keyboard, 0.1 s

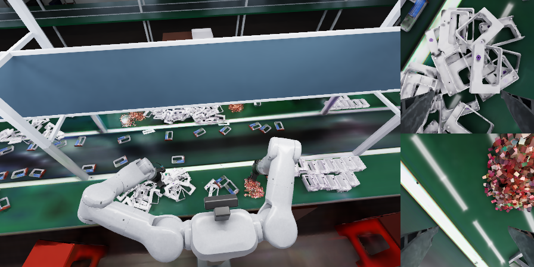R 322 1146 569, -23 93 30, -44 18 -88, 82. L -271 1089 478, 22 96 15, 57 0 -82, 82. Camera 1224, -2 78 62, 100 2 0

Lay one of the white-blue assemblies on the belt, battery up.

R> a26 f3 s20 k2 e5 j1
